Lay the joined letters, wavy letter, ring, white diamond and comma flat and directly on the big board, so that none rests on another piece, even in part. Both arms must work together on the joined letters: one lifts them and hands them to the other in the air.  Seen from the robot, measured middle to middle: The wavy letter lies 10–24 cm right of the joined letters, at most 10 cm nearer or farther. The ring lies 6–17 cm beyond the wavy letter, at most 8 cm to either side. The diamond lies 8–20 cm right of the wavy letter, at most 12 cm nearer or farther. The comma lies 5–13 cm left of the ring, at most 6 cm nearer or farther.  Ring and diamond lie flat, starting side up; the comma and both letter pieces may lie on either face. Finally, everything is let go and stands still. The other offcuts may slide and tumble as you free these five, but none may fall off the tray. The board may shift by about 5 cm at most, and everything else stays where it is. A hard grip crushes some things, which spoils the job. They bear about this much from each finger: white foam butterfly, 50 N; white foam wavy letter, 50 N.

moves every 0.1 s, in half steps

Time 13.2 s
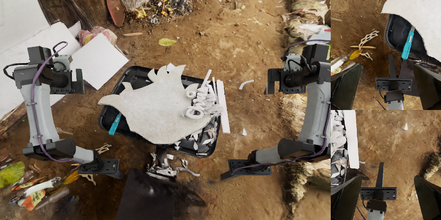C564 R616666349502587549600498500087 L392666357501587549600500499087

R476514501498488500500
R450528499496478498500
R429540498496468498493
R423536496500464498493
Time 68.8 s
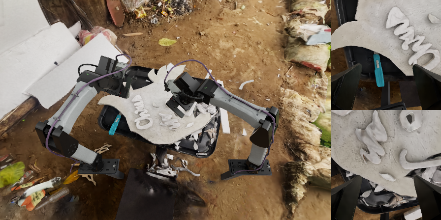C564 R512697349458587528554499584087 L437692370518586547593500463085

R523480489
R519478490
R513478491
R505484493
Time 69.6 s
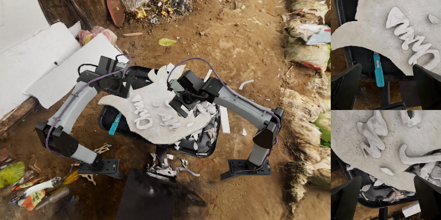C564 R515694347457587526552500585087 L437692370518586547593500463085

R498504502
R498504502
R498504502
R498504502
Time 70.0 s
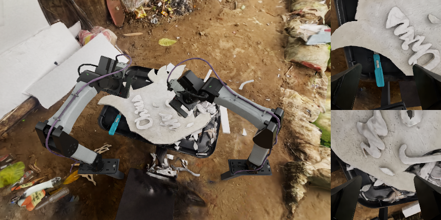C564 R515694347457587526552500585087 L437692370518586547593500463085

R498504502
R498504502
R498504502
R498504502
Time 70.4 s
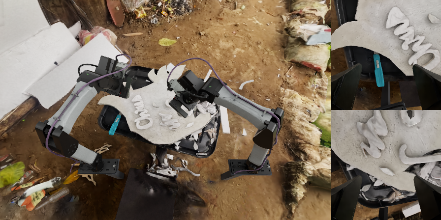C564 R515694347457587526552500585087 L437692370518586547593500463085

R498504502
R498504502
R498504502
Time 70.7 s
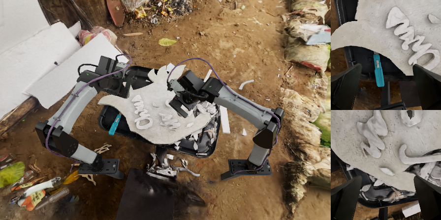C564 R515694347457587526552500585087 L437692370518586547593500463085

R498504502
R498504502
done
